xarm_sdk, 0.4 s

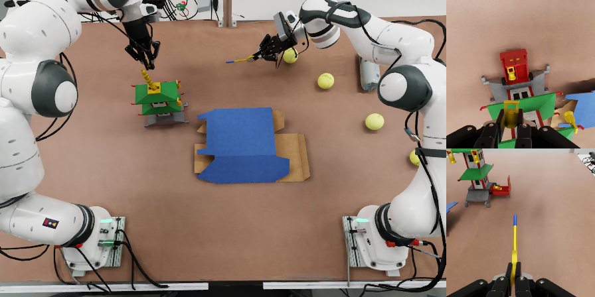R 687 -111 112, -13 82 -56, 99 15 -1, 7. L 576 312 199, -46 -14 -88, -2 -98 17, 19. Camera -81 21 1039, 35 1 -94, 0 -100 -1
right.set_servo_cartesian([687.3, -110.7, 112.1, -178.7, -55.9, 97.6])
right.set_gripper_position(68)
left.set_servo_cartesian([576.0, 312.1, 199.0, 168.8, 26.8, -6.4])
left.set_gripper_position(184)

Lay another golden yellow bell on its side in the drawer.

right.set_servo_cartesian([687.3, -110.7, 111.8, -178.7, -55.9, 97.6])
right.set_gripper_position(2)
left.set_servo_cartesian([551.8, 283.0, 137.1, 176.2, 25.1, 0.8])
left.set_gripper_position(2)
